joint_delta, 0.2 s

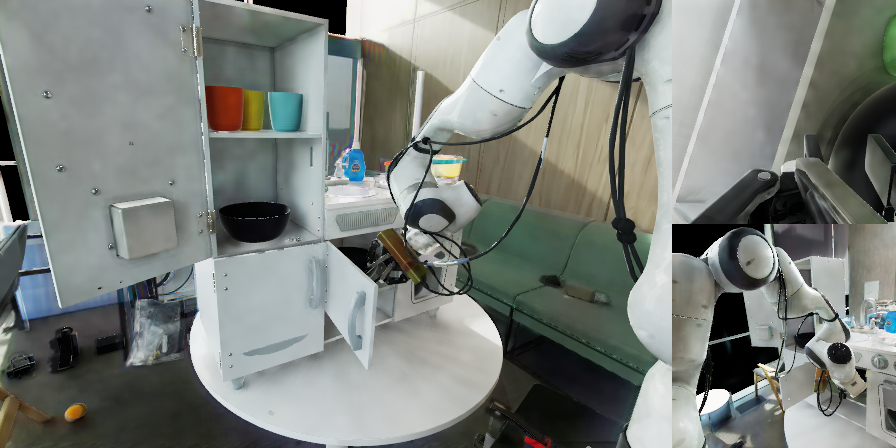R joints -21 19 7 -126 101 163 -36, 604 -146 238, 63 17 -76, 74 17 65, 30. Camera 55 485 629, 71 -64 -29, -67 -75 3

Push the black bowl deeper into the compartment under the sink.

R508539498546465520533499
